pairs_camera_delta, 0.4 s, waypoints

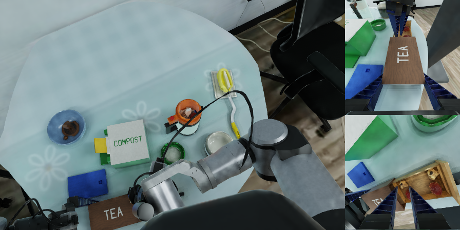R -89 273 791, -25 25 93, 94 30 17, 34. L -235 329 779, 79 2 61, 26 89 -37, 92. Camera 867, 0 -38 -92

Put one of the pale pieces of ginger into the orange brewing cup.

R: position x=-1 y=+5 z=+11 rotation rx=-0.3 ry=+0.0 rz=+0.0 grip=-1 | L: position x=+0 y=+0 z=+0 rotation rx=+0.2 ry=+0.1 rz=+0.1 grip=-13
